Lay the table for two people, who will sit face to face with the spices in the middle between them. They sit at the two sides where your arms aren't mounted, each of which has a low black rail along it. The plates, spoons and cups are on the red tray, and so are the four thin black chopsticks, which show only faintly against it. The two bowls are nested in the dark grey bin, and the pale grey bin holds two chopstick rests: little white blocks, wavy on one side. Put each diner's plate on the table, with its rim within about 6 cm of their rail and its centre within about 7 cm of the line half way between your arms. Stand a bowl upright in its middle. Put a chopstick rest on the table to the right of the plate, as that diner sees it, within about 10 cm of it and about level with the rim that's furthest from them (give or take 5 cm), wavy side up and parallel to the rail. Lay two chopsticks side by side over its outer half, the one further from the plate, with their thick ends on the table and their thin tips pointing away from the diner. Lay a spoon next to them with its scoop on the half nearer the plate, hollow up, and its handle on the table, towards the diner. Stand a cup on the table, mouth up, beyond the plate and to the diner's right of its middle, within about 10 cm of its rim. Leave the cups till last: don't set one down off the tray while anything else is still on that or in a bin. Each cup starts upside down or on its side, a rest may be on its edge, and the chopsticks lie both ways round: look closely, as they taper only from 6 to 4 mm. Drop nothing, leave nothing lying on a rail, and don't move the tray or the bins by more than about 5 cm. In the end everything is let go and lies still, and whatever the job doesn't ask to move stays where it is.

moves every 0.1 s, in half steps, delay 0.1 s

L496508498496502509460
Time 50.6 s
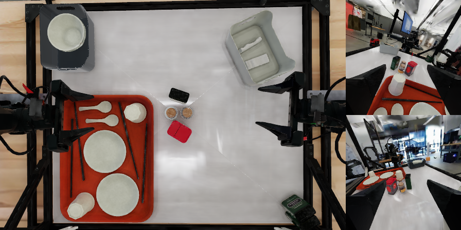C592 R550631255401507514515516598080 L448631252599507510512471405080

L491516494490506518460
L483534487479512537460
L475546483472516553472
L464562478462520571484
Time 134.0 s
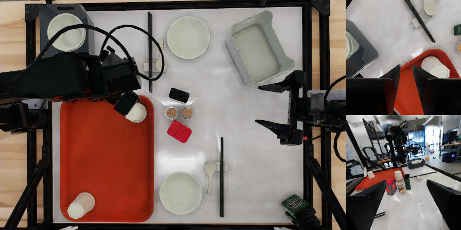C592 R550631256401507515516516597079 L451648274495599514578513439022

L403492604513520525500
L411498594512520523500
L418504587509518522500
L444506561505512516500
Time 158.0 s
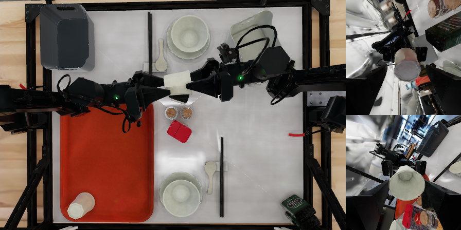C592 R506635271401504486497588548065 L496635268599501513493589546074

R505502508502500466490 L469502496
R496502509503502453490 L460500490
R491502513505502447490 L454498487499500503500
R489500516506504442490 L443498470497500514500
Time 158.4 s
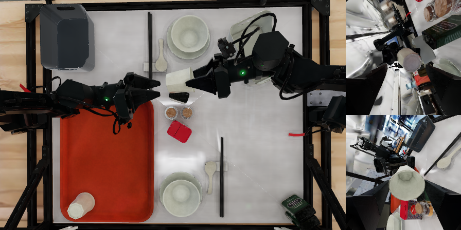C592 R507636273405530487520585549065 L489635267599501513493589546074

R489502516505504437490 L436498455495500522500
R489500516505504433490 L428502439493500530500
R490504518506506427490 L427500433493500533500
R491520520507506422490 L423502428493500538500
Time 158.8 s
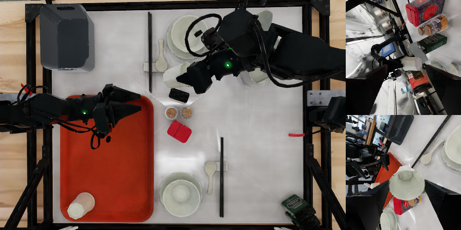C592 R505636276427568491555566552065 L476634257598517512479588543074

R491534523508506419490 L422504426492500540500
R492564521507508422490 L416506420492498543500
R491584520509508428490 L413506415489498547500
R494588513507504444490 L412512409489498554500
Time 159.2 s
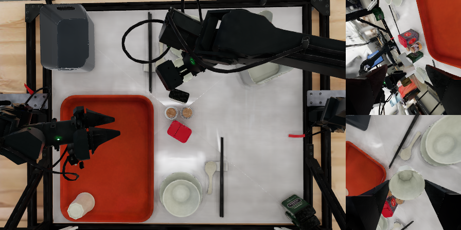C592 R503645280473596498582524552065 L460635241588545511454580539074

R496578509505502459490 L413514404489498557500
R499556506501502478490 L416518394491498560500
R498538501499502487490 L423522390490498563500
R500522500498502494490 L431526383489498561500
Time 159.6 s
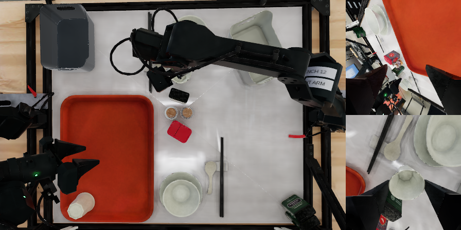C592 R502659282499600501586501551065 L443638221563577509425558533074

R500514500 L437528379489498561500
R501508497 L442528375491498558500
R500504500 L447530375492498555500
R502504499 L453530385492498548500
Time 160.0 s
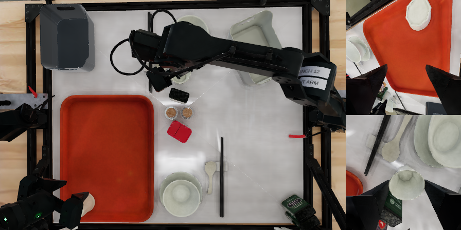C592 R502661282500600500586500551065 L430643197527596504407525528074

R500504500 L459530398493498542500
R502506499 L471524428495500529500
L482520452497500518500
L492512479501500509500
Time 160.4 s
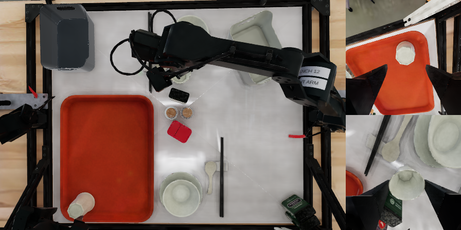C592 R502661282500600500586500551065 L423649179502600500404502527074

R502504499 L497504492
R500504500
hold
hold
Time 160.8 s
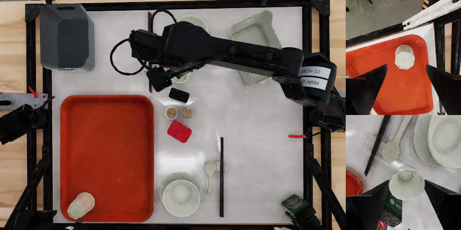C592 R502661282500600500586500551065 L423650177500600501404499526074

hold
hold
R502504499
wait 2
R502502499499500498514 L500500500
R502500499499500498513 L501498502
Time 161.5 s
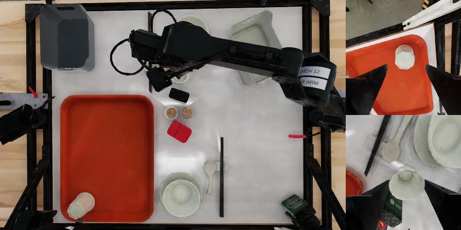C592 R502661282500600500586500551065 L423650177500600501404499526074

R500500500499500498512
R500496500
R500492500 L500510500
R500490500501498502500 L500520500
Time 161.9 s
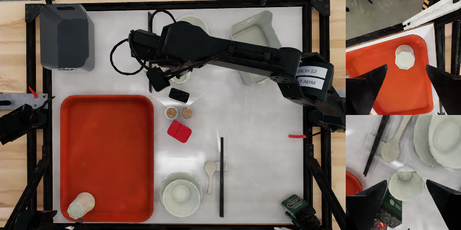C592 R502661282501600500586499551077 L423650177500600501404499526074

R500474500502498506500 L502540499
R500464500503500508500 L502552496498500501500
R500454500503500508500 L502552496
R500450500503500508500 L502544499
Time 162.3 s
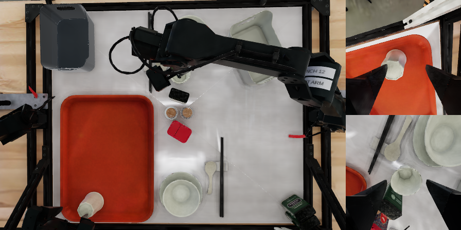C592 R502656282498600501586501551077 L423657176500600499403500526074

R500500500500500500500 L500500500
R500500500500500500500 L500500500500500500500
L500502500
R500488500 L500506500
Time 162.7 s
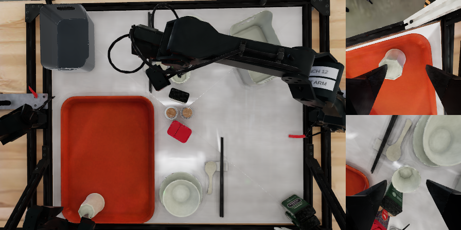C592 R502654282496600501586502551077 L423657176500600499403501526074

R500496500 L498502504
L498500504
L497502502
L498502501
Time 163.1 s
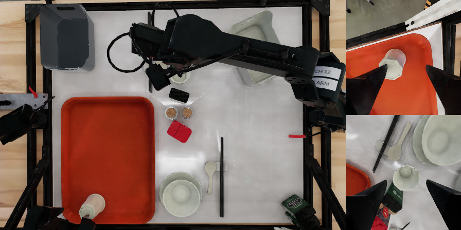C592 R502653282496600502586503551077 L424657176501600498403501526074

hold
R500494500 L499498503
R500490500 L499494503
R502484499 L507484500
R502482499 L517474497
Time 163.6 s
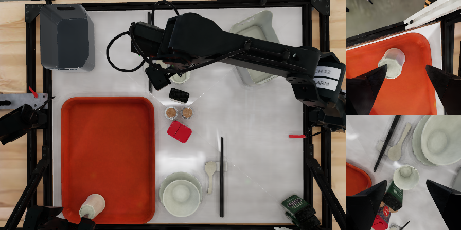C592 R502651282496600502586503551077 L423657177500600499403500526074

R500484500 L527470497501500502500
R500486500 L532470499
R500494500 L532478499
L528486496502500499500
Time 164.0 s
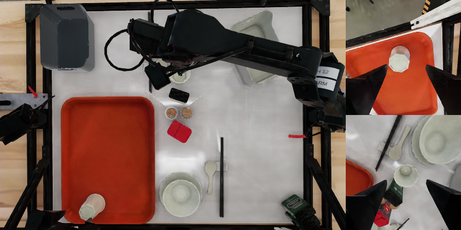C592 R502648282496600502586503551077 L429651176499600500403499526074

L515494498
L504496500
hold
hold
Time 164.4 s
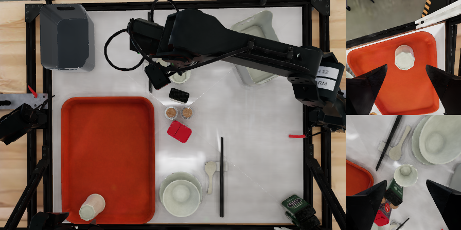C592 R502648282496600502586503551077 L431650176499600501403499525074

L502510499
L503518498
L502538499
L503550498498502501500
L503550498
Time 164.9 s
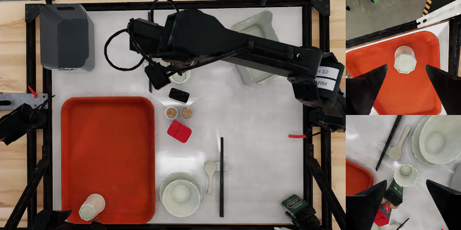C592 R502648282496600502586503551077 L432655176499600501403499526074

L502542499
L500528500
L500518500
L500508500500500500460
